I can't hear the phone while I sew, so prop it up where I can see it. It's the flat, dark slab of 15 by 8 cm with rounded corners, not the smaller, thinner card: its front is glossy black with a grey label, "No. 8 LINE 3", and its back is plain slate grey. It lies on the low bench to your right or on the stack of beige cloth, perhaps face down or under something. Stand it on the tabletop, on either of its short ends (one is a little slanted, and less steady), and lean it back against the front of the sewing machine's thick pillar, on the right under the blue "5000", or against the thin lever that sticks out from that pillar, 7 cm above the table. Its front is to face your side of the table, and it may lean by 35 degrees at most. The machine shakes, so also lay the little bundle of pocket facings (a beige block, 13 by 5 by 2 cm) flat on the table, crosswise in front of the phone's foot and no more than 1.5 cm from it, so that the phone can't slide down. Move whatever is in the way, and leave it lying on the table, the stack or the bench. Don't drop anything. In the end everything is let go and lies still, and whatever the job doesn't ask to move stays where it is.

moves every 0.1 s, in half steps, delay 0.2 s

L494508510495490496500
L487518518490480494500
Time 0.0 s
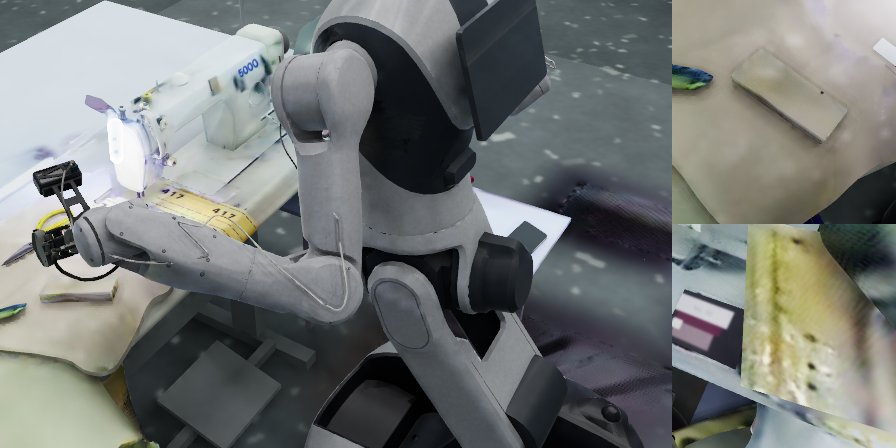C538 R509730714420559514515497599121e597714640 L391722524449555566580502560121e497713483

L480532538482466490500e497516529
L474544549479452485500e487520539
L482554555482450487482
L484560552486446488482
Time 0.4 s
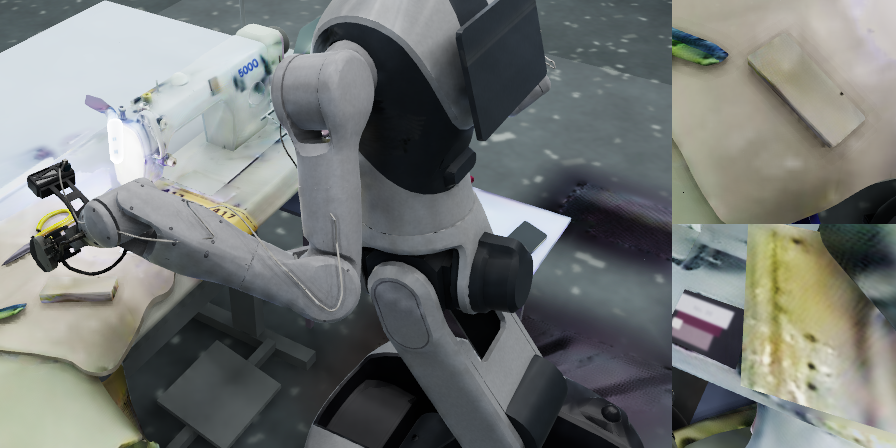C538 R509730714420559514515497599121e597714640 L386729527439567542560505580121e497716489

L496570544491442495475
L505572544492444503484
L518576534492450509480
L521570531491458513487
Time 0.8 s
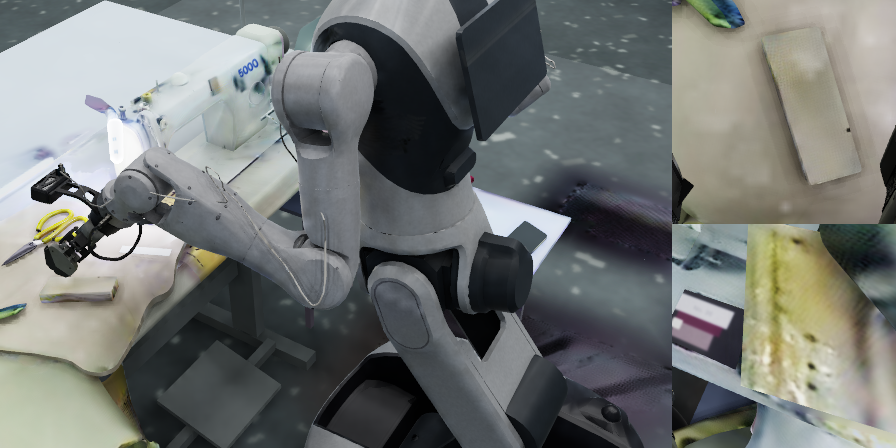C538 R509730714420559514515497599121e597714640 L383743533430571505519513597091e499720503

L511566518494476508492
L498560514497494500500
L493530499
L497508500
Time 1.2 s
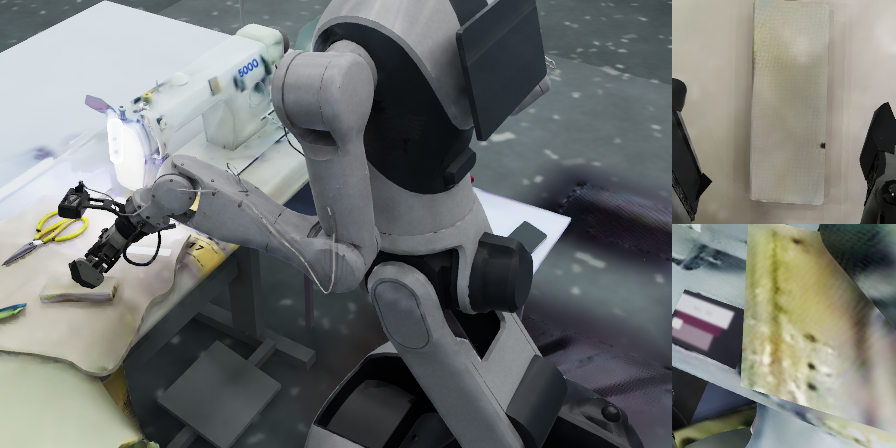C538 R509730714420559514515497599121e597714640 L385755536426566487499518598079e504722513

hold
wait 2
L490520499500502500500
L480540499500504500500
L483540496
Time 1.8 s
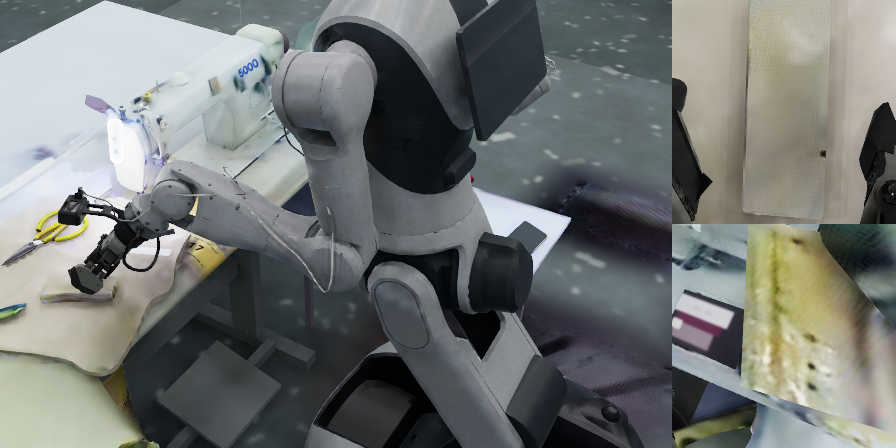C538 R509730714420559514515497599121e597714640 L384757537426566488499518598079e503722514

L488528495
L493514499500502500460
L497506497500502500460
L498500499500500500462
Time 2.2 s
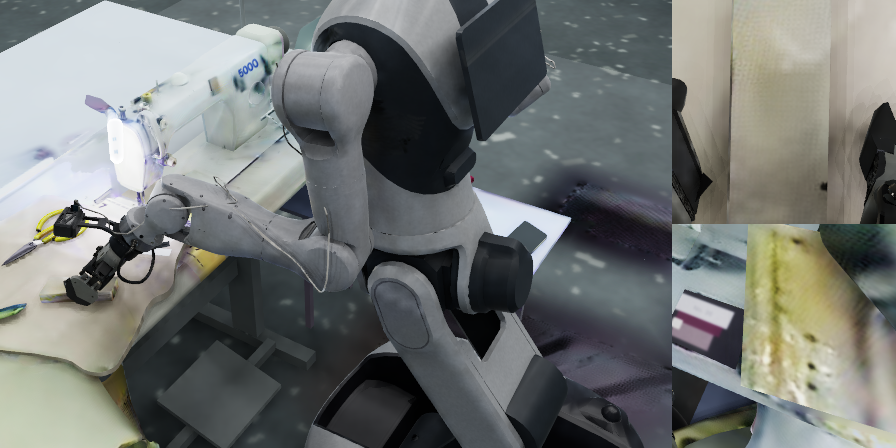C538 R509730714420559514515497599121e597714640 L381764536426566489501518598066e502722514

L501502498500500500480
L501502498500500500480
L501502498500500500480
hold
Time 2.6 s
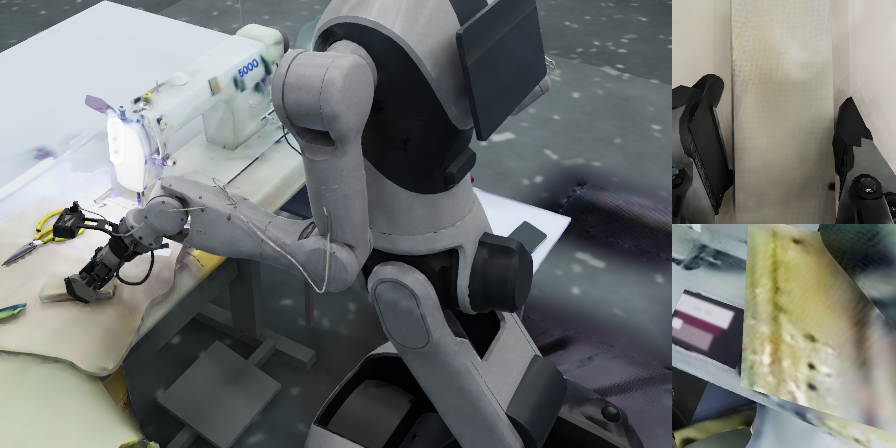C538 R509730714420559514515497599121e597714640 L381763536425566489501518598049e502722513

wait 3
L500478500
L502454501
L514440520502510501490
L530440542502522501490
L562468572503536500490
L584492593504548498490
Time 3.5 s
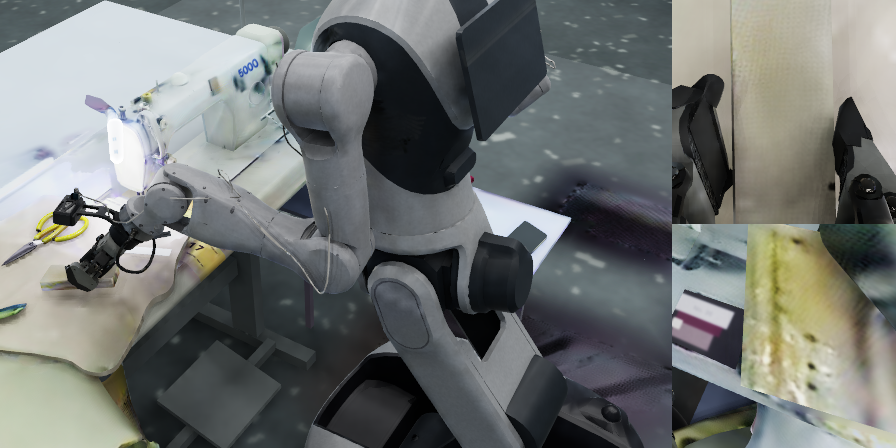C538 R509730714420559514515497599121e597714640 L385754540426567495508517598049e504722511

L597508599504552495490
L597508596503552497490
L598506597503552497490
L600502596503554497490
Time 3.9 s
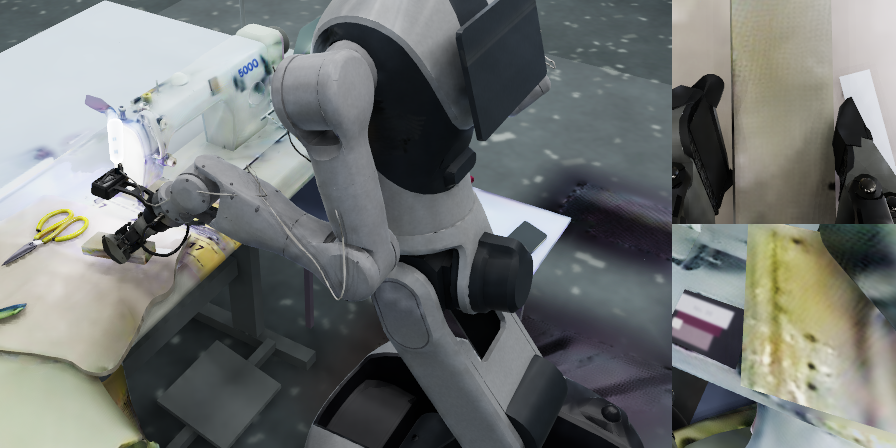C538 R509730714420559514515497599121e597714640 L402754559430568523543514589049e512719503

L598498597501554498490
L596498597501554498490
L591496606503554500490
L584496608503552500490
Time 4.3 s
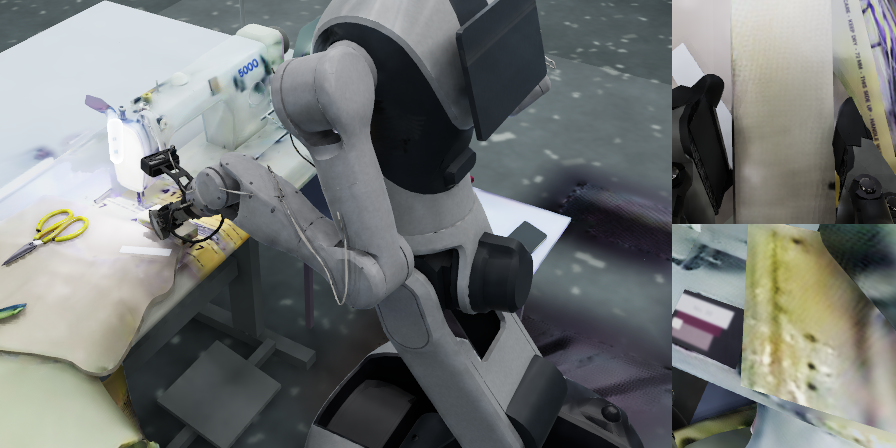C538 R509730714420559514515497599121e597714640 L423755580446569548574512566049e514717497

L577496616503552500490
L573498618503552503490
L568496621503552503490
L566498622503552503490
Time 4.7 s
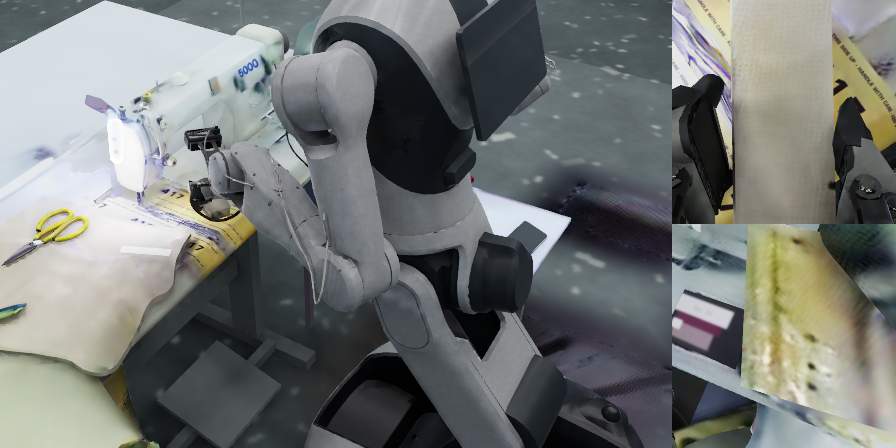C538 R509730714420559514515497599121e597714640 L440755602468568566594511534049e506719499

L559496624503552505490
L561496626503554505490
L561494626503556505490
L562494624503556505490
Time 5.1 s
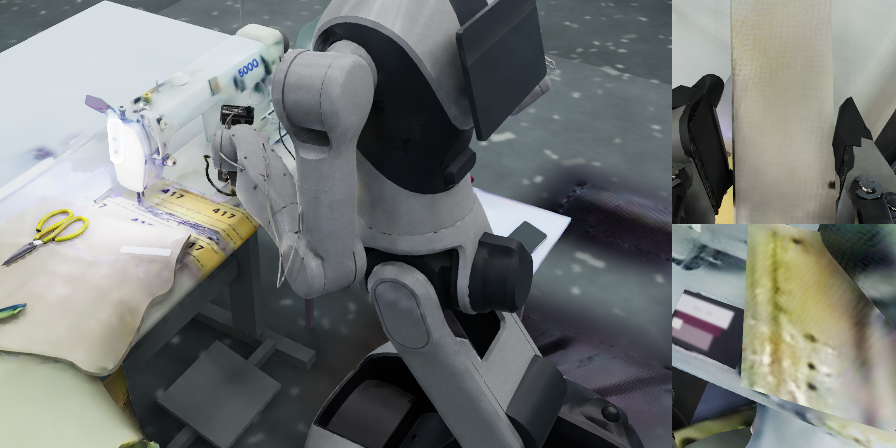C538 R509730714420559514515497599121e597714640 L454756627495567574599513496049e493721511

L561496623505554507490
L562498619503552508490
L545502589500532506490e434468580
L531504566500514503490e452474553
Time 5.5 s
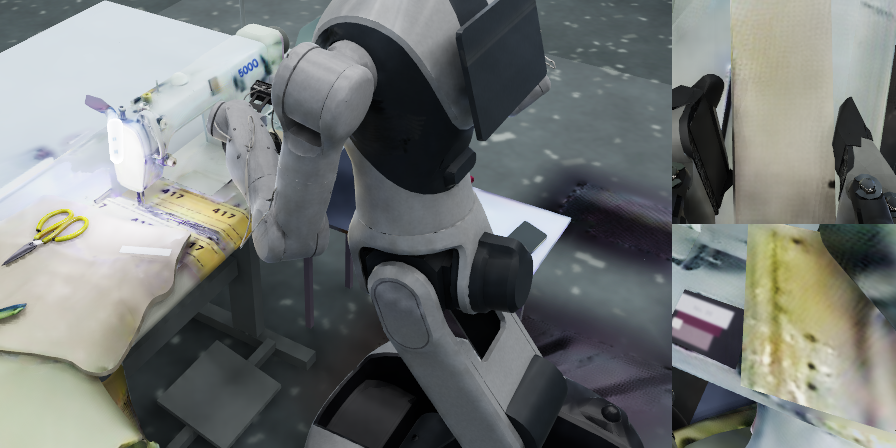C538 R509730714420559514515497599121e597714640 L468757651522566572589516458049e480720529

L514506530499506504490
L507500511
hold
hold
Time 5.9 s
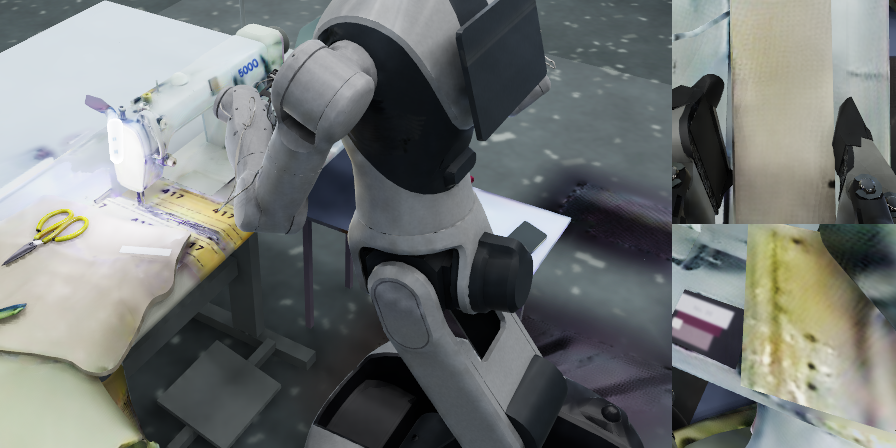C538 R509730714420559514515497599121e597714640 L472758659526566571586517453049e473716538

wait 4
L505516510500504500490
L510534519500506500490
L510552516498506499490
L507556514e479484522
L502544504e480488512
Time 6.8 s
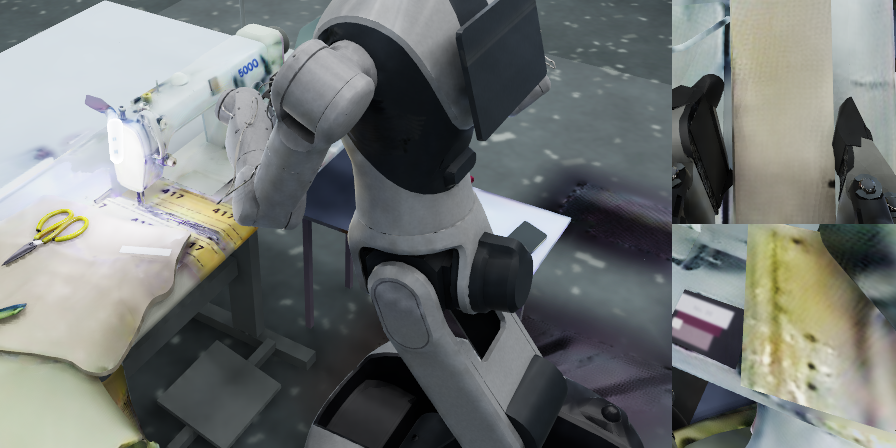C538 R509730714420559514515497599121e597714640 L473763663528565570585518450049e472715541

L500530497
L497516497499502502524
L498508499499502502524
L500502500500500500519
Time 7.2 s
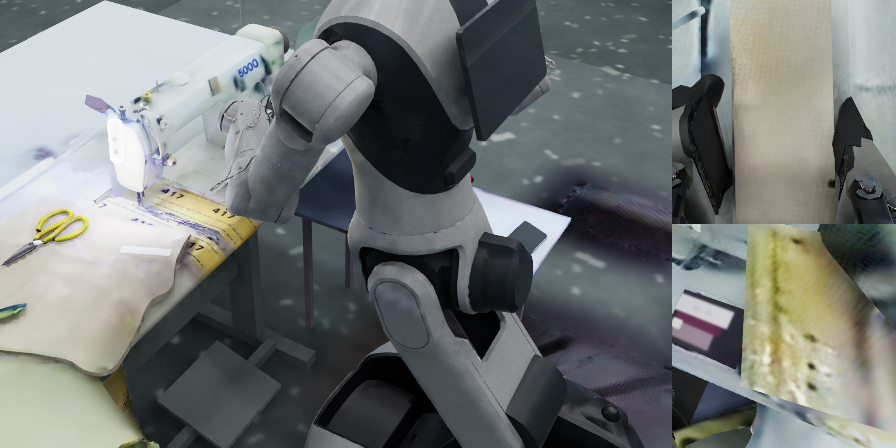C538 R509730714420559514515497599121e597714640 L473769663528566570584518449053e470713543

hold
hold
L500502497
L500502497
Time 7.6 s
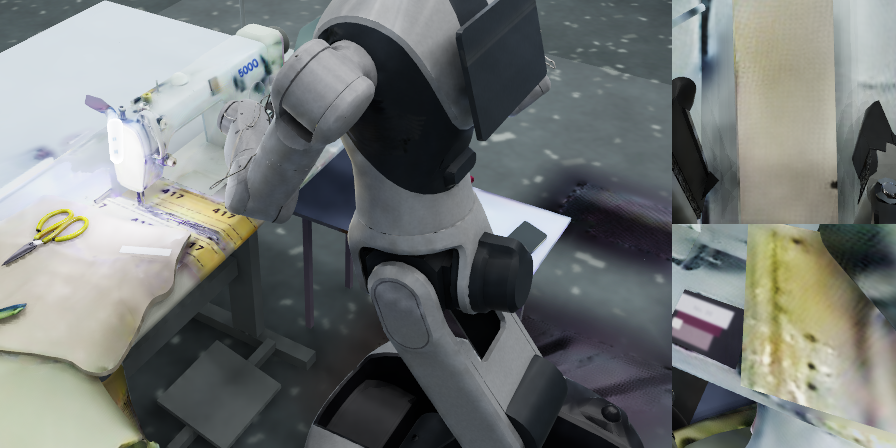C538 R509730714420559514515497599121e597715639 L474769663528566570584518449072e469713543

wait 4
R521510494495502509500 L498484493
R541522485490502518500 L495468485
R580546474478506526500e542484436 L492454475503496487500
R605556466469510534500e591440443 L492450467507490477500
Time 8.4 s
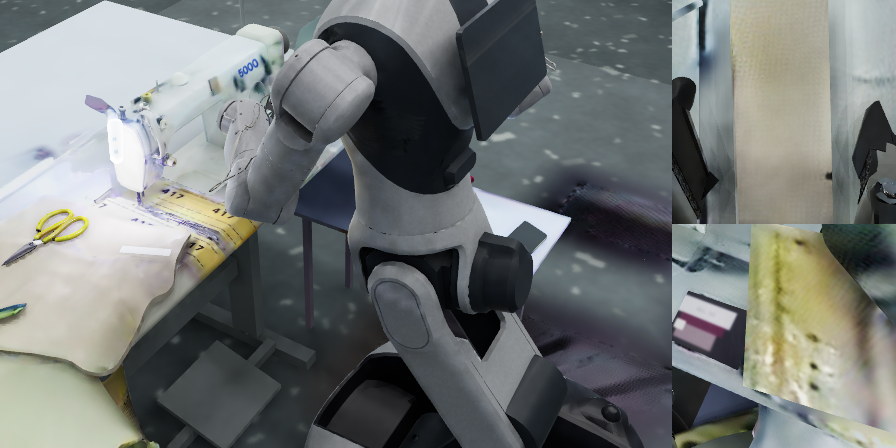C538 R512731713417554512514500599121e601712636 L473766662528566569584518449072e470714540

R618564467467514527500 L491458455510482461500
R614566466467512517500 L498466451513478448500e504516427
R613568460461514509500e593372514 L490472444512476442495e505512423
R620574452455516501500e571374524 L487470441512478442495
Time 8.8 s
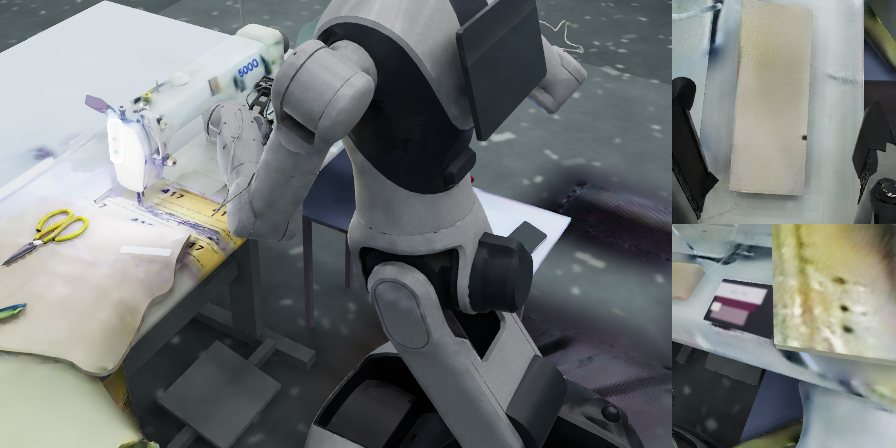C538 R532739707406533511520524595121e615699628 L472757654537551577591496459072e472717530

R622574452451528490495 L484460439514478441489
R622580452447536479495 L481454436514478441491
R614584453454544474494 L476444430515476442487
R607590458459550468500 L477438425515476442491e526496414
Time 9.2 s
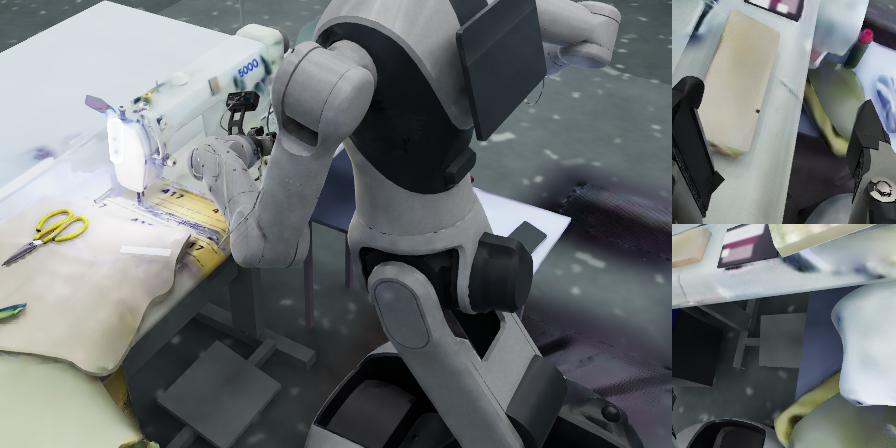C538 R555753699410540518539553576118e627679628 L469748642541525588587459471061e475719515

R600594457468554467495 L478434421516478445487e527490410
R595596460478556468500e494510418 L482432419516478448491
R589596458485558469495e482532403 L486446436511482459493
R582596460489560470500 L493464452508488472500
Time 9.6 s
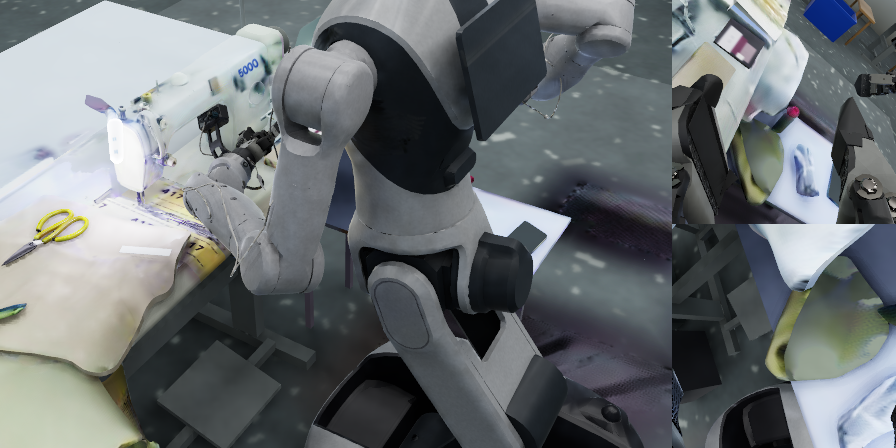C538 R577773693435567537576552540112e629673618 L465733626530498595568430477046e481718500

R577594456496562468495 L495482478506494487500
R574592453500560466500 L498498493
R568588445503558466495
R568586445507558464500
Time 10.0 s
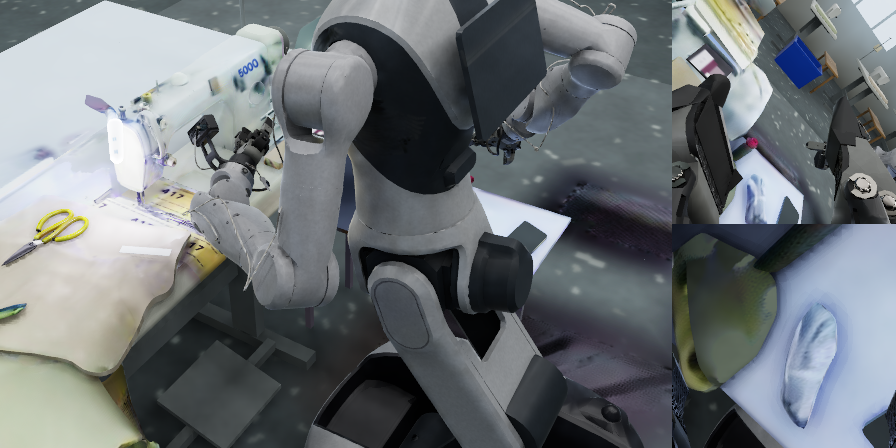C538 R596793685476580555596530499107e623682602 L464728620525491596560423477044e486716492

R565586440509558465500
R562586437510558464500
R559588437510556467500e391600473
R552590439510552469500e385600499
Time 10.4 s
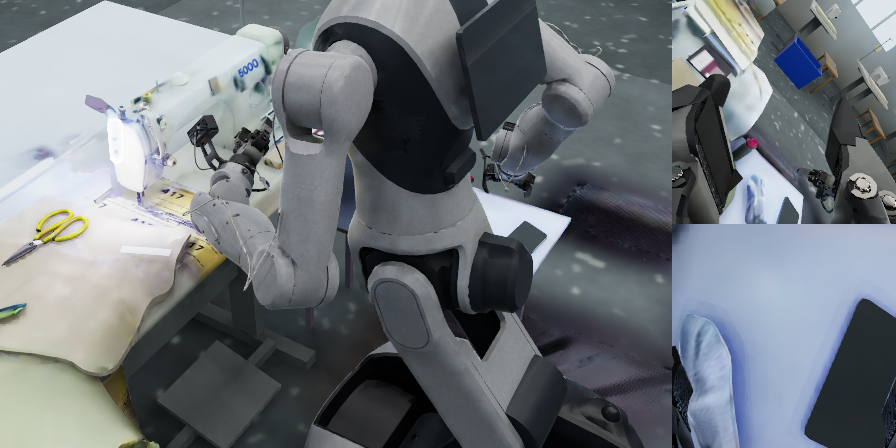C538 R614809674525576561591503459104e609696592 L464728620525491596560423477044e486716492

R531576461506536481500
R507564480501518493500
R503532497501506498500 Le491496495
R500512500 Le491496495
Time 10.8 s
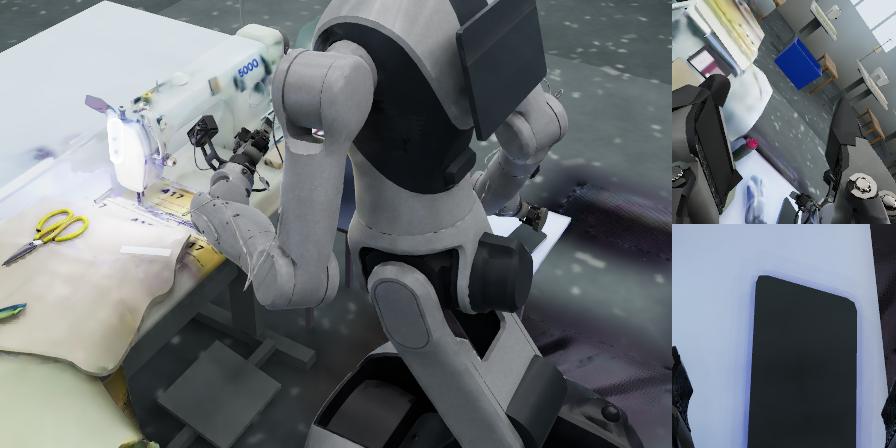C538 R621824665550567555578492438104e594711592 L464728620525491596560423477044e486716492

hold
hold
hold
hold
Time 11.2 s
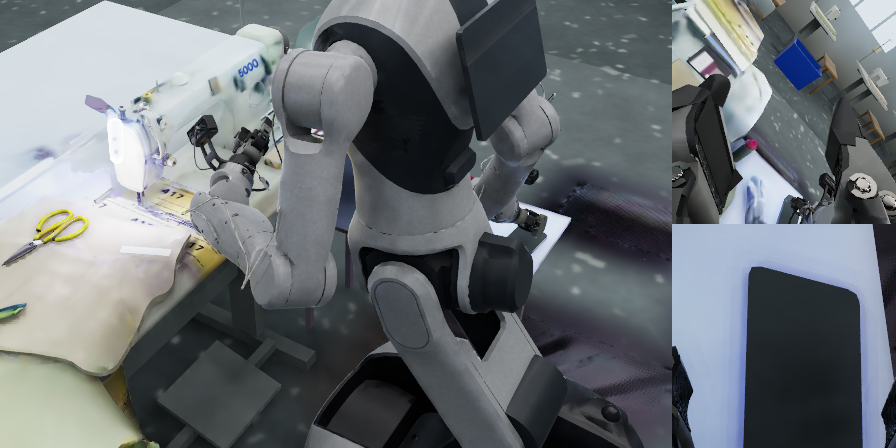C538 R621826665551567554578492437104e591714595 L464728620525491596560423477044e485716492

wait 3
R505514491
R510528482502498501500
R511542481
R509548487
R503538497
R499526502
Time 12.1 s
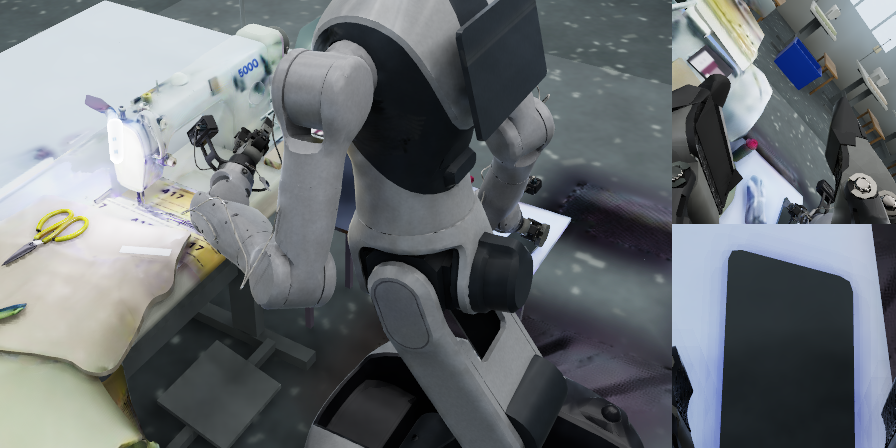C538 R623833662550567556578493438104e589716598 L464728620525491596560423477044e485716492

R500512503500500500460
R499504502500500500460
R500500500500500500469
R497502497499500502477
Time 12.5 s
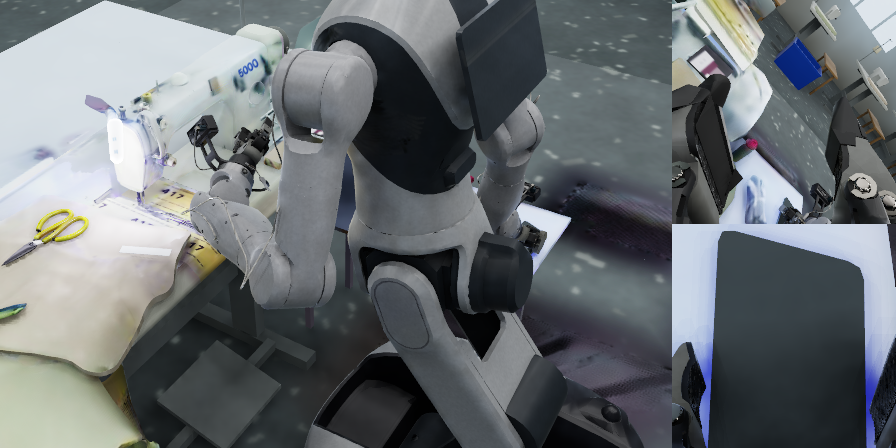C538 R624836662550566556578493438083e587719603 L464728620525491596560423477044e485716492

R497502497499500502477
R498502499499500502477
hold
hold
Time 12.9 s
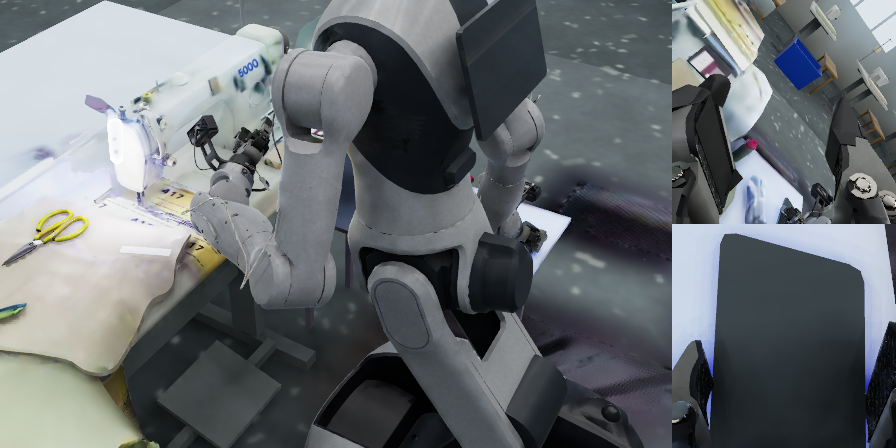C538 R624836662550567556578493438083e587718602 L464728620525491596560423477044e485716492

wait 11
R492488491
R486476485
R468456486498486499479
R451440492498472496493
R435436508498452496500
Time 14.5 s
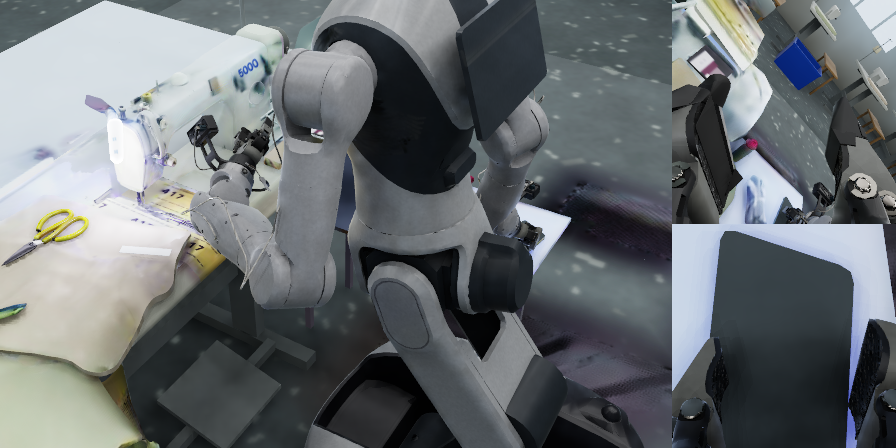C538 R620831662548567557580493440061e589715597 L464728620525491596560423477044e485716492

R500500500500500500500
R500500500500500500500
R478488510500488500500
R487490502500492500500
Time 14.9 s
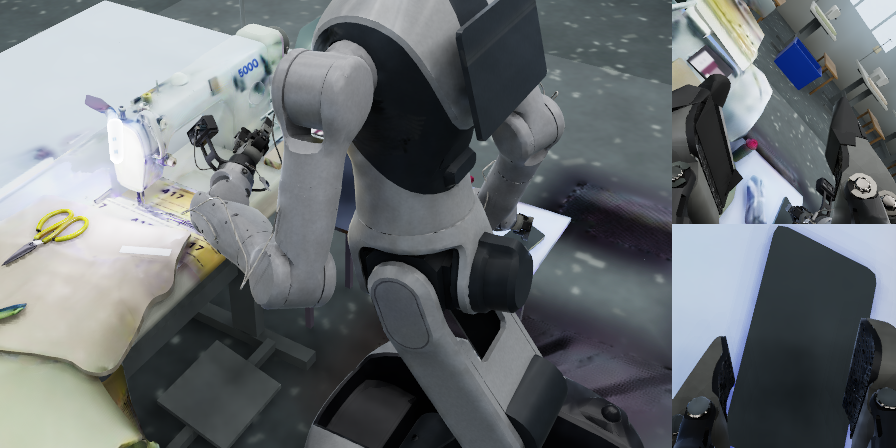C538 R614826662541567562587492451061e593711591 L464728620525491596560423477044e485716492

R504498495
hold
hold
hold
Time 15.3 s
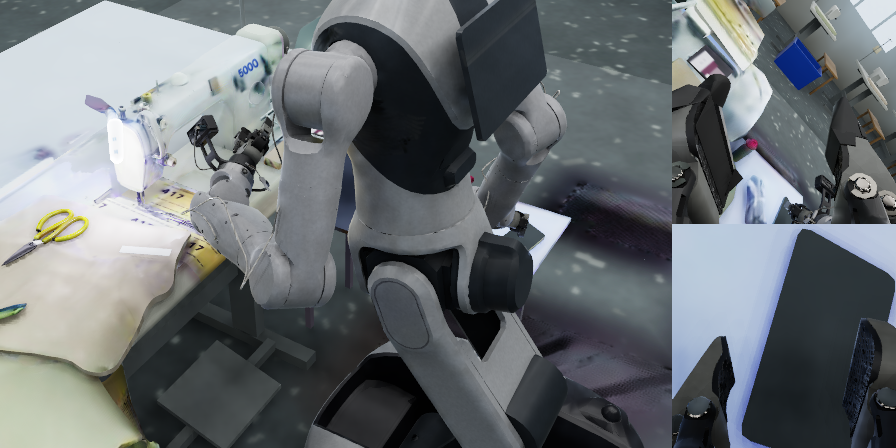C538 R613825662539567563588492453061e594710591 L463728620525491596560423477044e485716492

hold
R510504501500506497515
R521510500498514499515
R533520502500526500525
R543528502500532500518
R533524504500528500521
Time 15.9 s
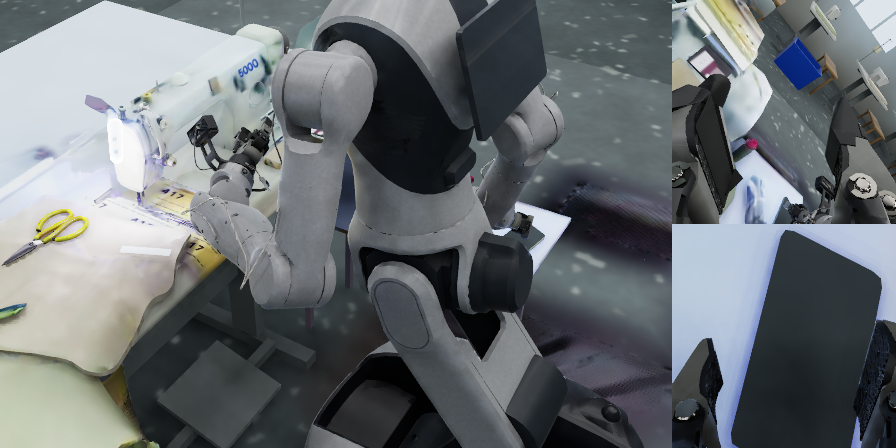C538 R617827662546567559583491445081e592712593 L463728620525491596560423477044e485716492

R525516505500522500513
R512508505502510501507
R505502504
hold
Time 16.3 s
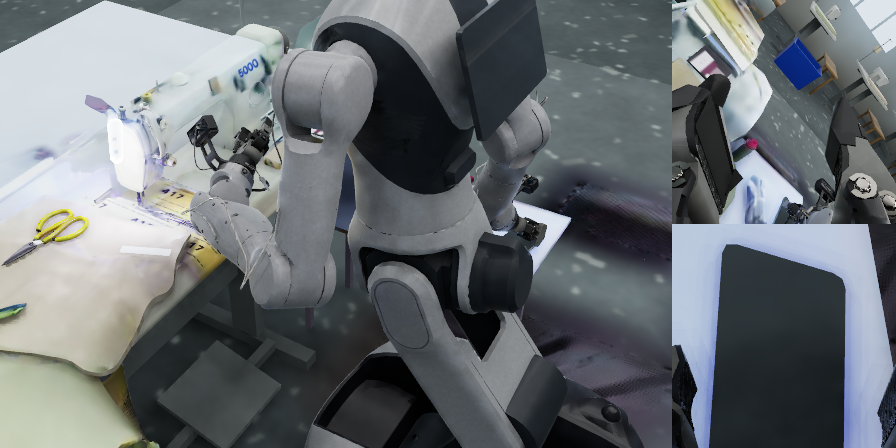C538 R622830662554567551574491434101e588716597 L463728620525491596560423477044e485716492

hold
hold
R499514502502502501500
R497528503502504501500
R495528503
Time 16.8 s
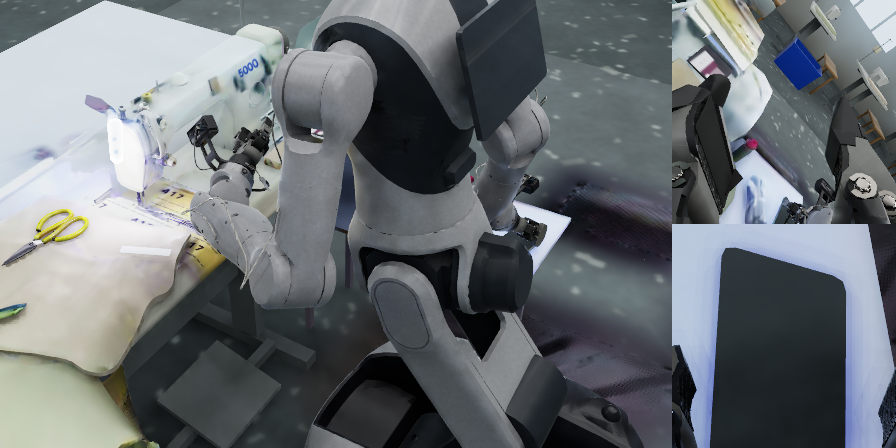C538 R623831662554566552574491434101e587717598 L463728620525491596560423477044e485716492

R495522506
R499516502
R499514502
R499508502
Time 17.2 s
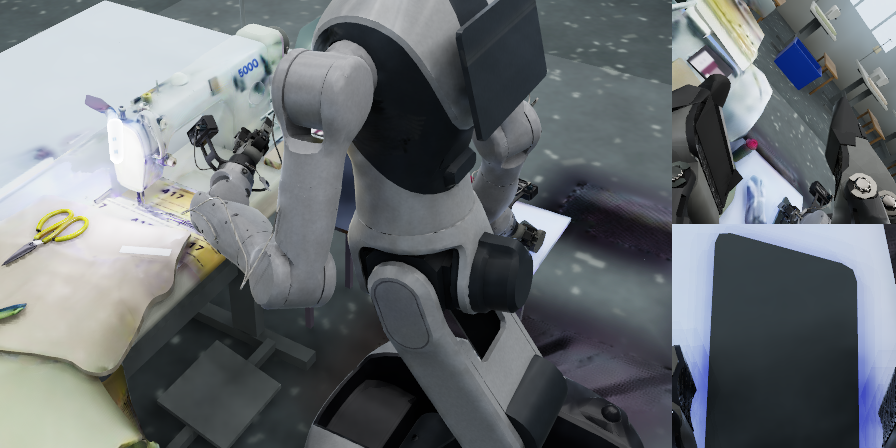C538 R622836662554567551574492433101e585719602 L463728620525491596560423477044e485716492

R497502503
hold
hold
hold
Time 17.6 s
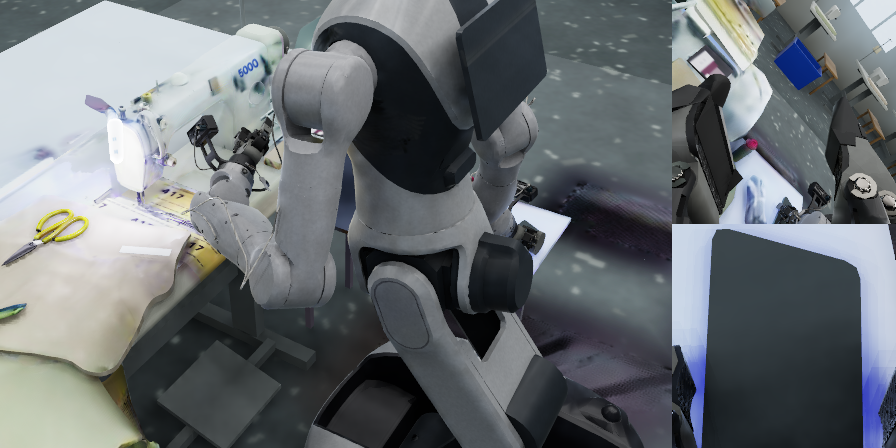C538 R622837663554566551573492433101e584720604 L463728620525491596560423477044e485716492

hold
R497502500500502503460
R497502500502502501460
R493504499500500503470
R490506499499498504476
R490506499499498504476
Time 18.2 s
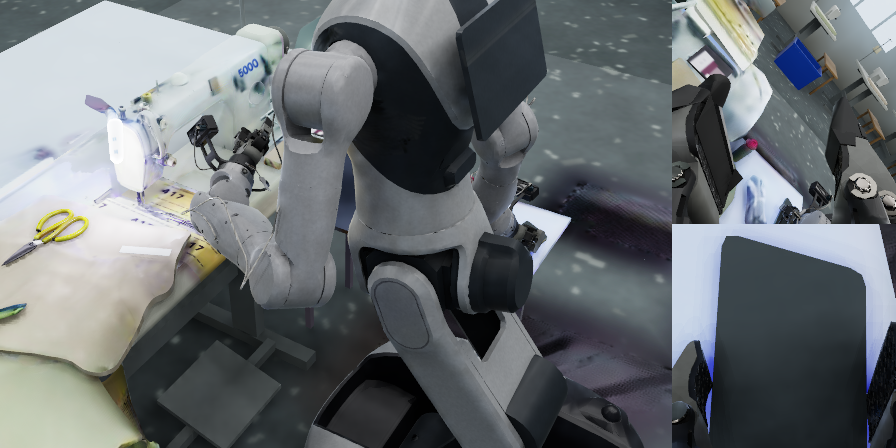C538 R623836663556565551573492432084e584720604 L463728620525491596560423477044e485716492

R490506499499500504476
R490506499
R490506499
R491506498
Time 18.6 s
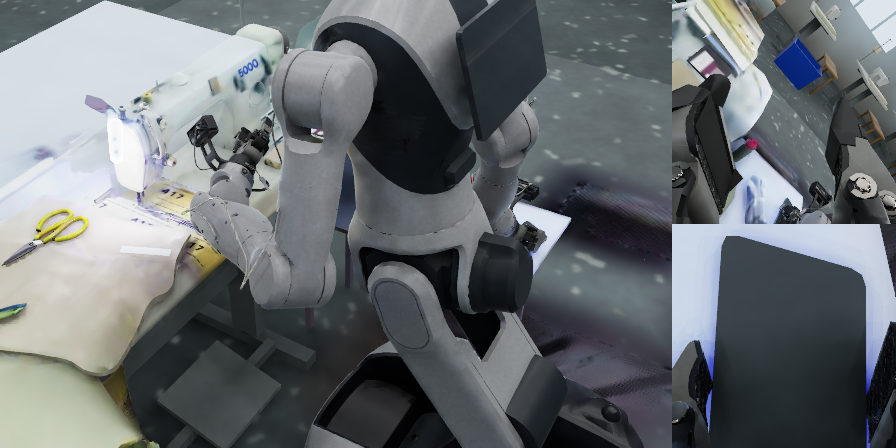C538 R623836663555566551573492432084e585720603 L463728620525491596560423477044e485716492

R491506498
R490506499
R490506499
R491506498
R491506498
R490506499
R490506499
R491506498
R491506498
R490506499
R490500499
R491494498
R494486495
R500480494498498499478
R501480496498498499481
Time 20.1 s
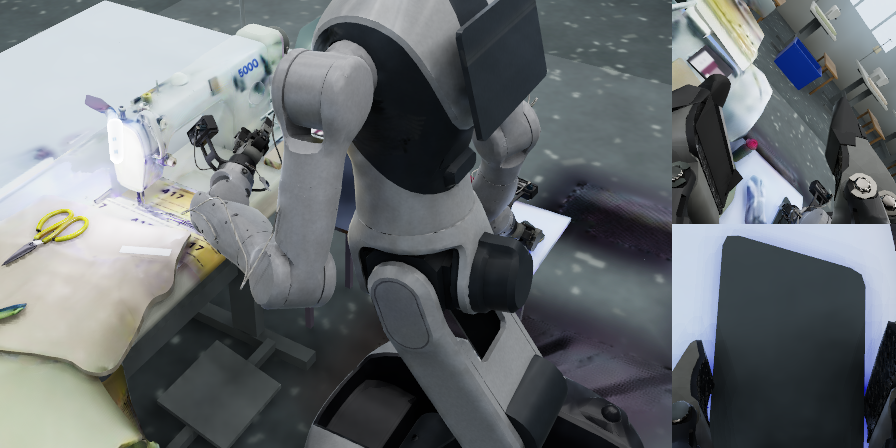C538 R622835663554567551573493432079e585719601 L463728620525491596560423477044e485716492

R500478497500498500495
R500500500
R500500500
R497496503
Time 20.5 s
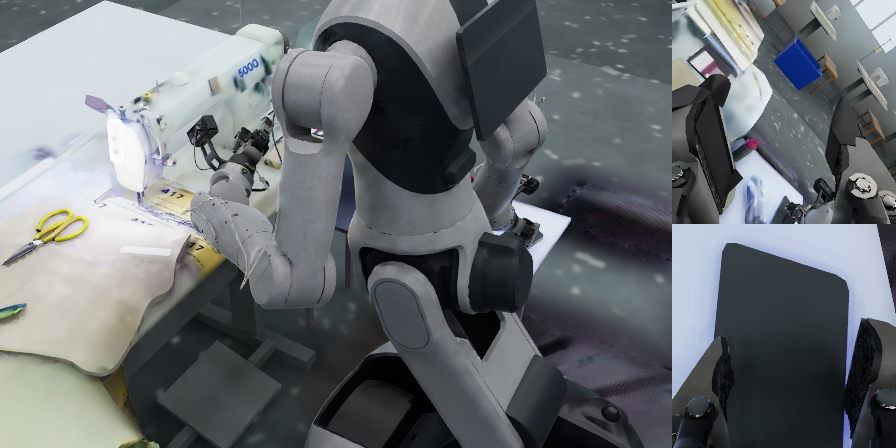C538 R622832663554567551573493432061e587717598 L463728620525491596560423477044e485716492

R500496503
R503500497
hold
hold
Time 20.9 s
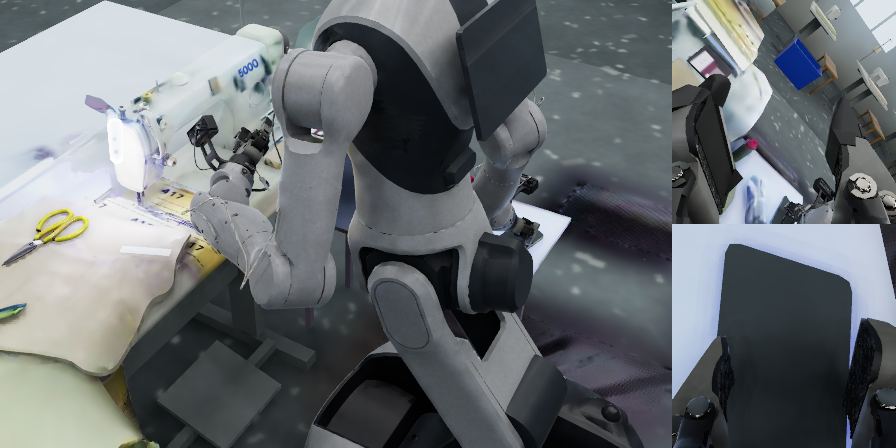C538 R622832664554567551573493432061e587717599 L463728620525491596560423477044e485716492

hold
R502498501502504491519
R502496504503506484519
R492496509504506483528
R494496510504506480519
R495500509502504488511
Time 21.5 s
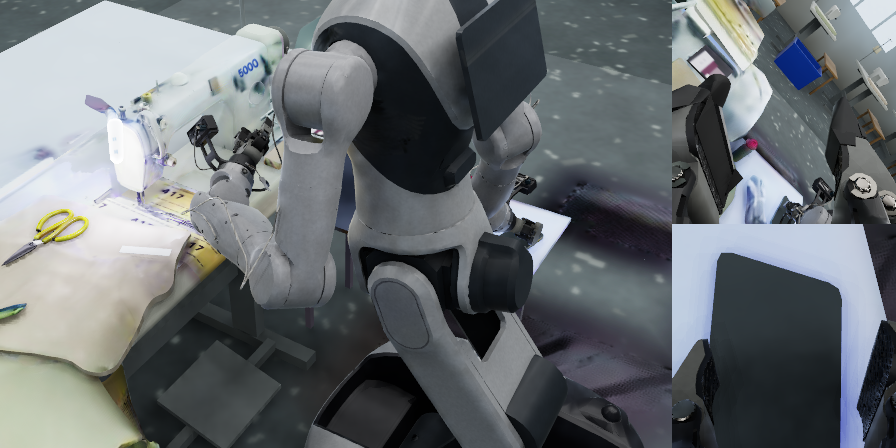C538 R622831664562561550570487430085e584719600 L463728620525491596560423477044e485716492

R494502508
hold
hold
hold
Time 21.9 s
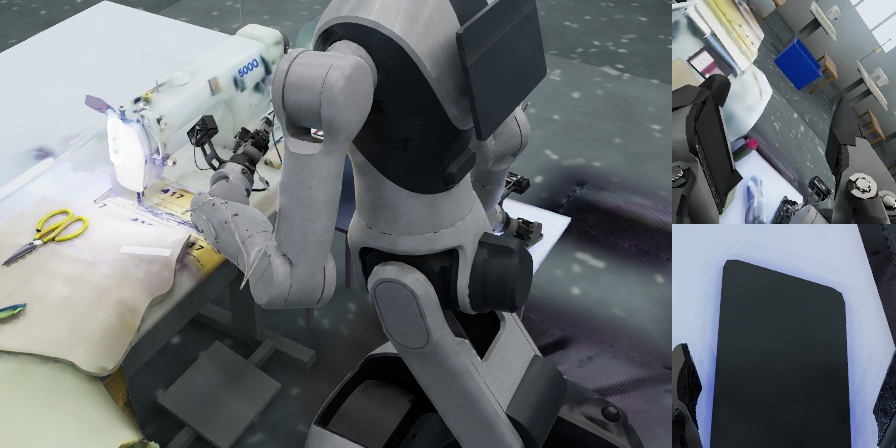C538 R622831664565557550568484428095e580722604 L463728620525491596560423477044e485716492

R502512504503498500500
R499524507504498501500
R498524506
R498518506
R500510503
hold
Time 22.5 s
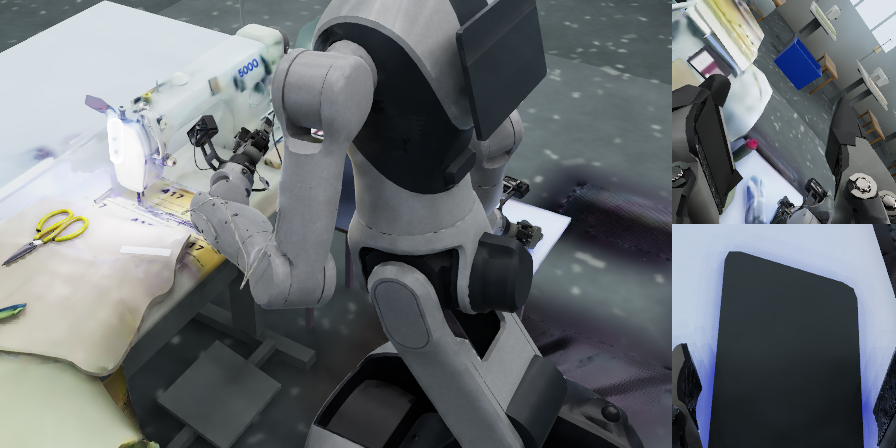C538 R622835665564556551569486429095e578723608 L463728620525491596560423477044e485716492

hold
hold
hold
R500500500502500501464
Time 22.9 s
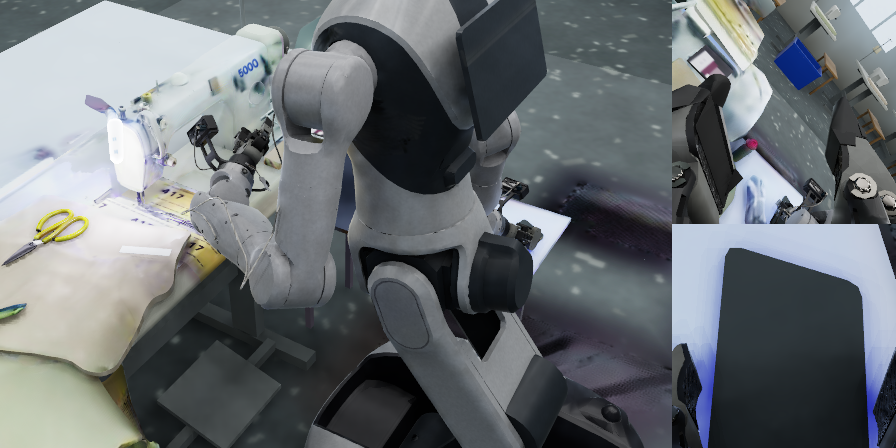C538 R622835665565556551569485429095e577724610 L463728620525491596560423477044e485716492

R500500500500500500464
R501500498500500500476
R501500498500500500476
R500500500500500500476
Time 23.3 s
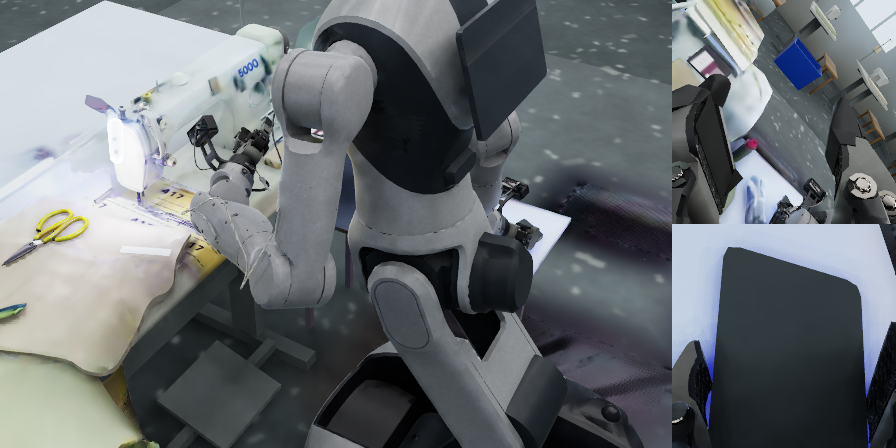C538 R622835666564556551569486429085e578724609 L463728620525491596560423477044e485716492

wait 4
R500494500
R500488500
R500482497
R500480497
R500478497
R498478499
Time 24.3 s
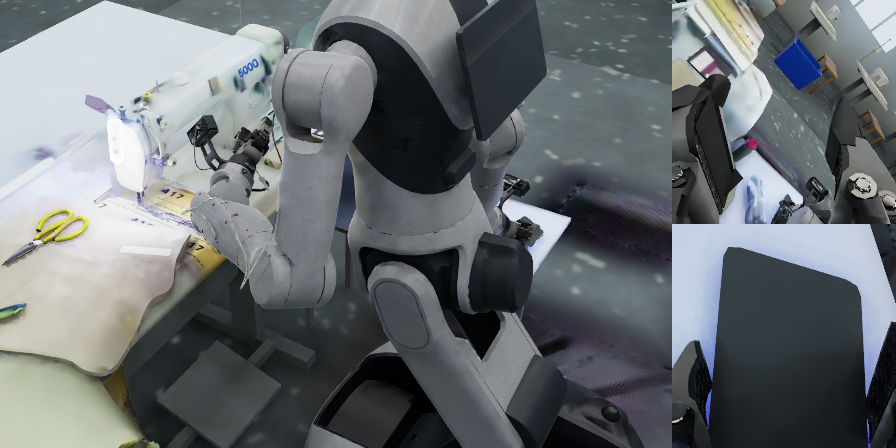C538 R622832666565556551568486428085e579722606 L463728620525491596560423477044e485716492

R498486499
R500496500
hold
hold
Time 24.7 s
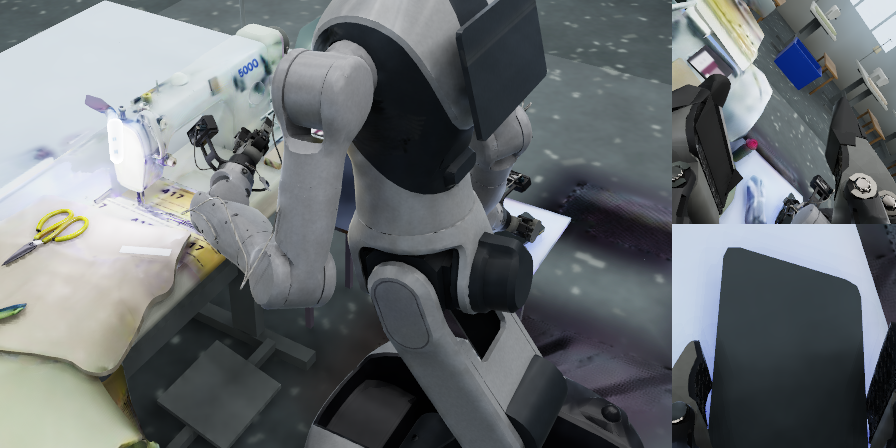C538 R622829665565556551568486428085e581721602 L463728620525491596560423477044e485716492

hold
R497500503
hold
hold
hold
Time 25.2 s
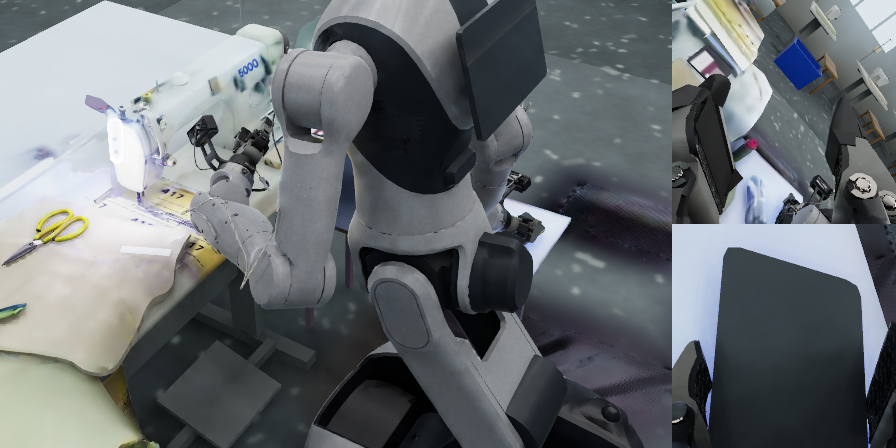C538 R622830665565556551569486429085e581720601 L463728620525491596560423477044e485716492

R494486500500498500490
R492474501500496500490
R485468508498482496490
R480468517497468495490
R472466526497454492490
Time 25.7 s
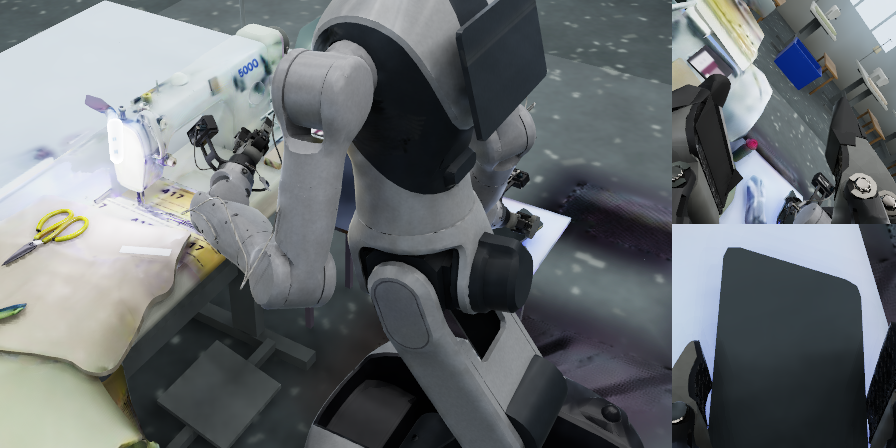C538 R620825667562556555573485433085e585718598 L463728620525491596560423477044e485716492

R469462534496446489490
R463458534499442489490
R457456532499440489490
R451454521500442487490
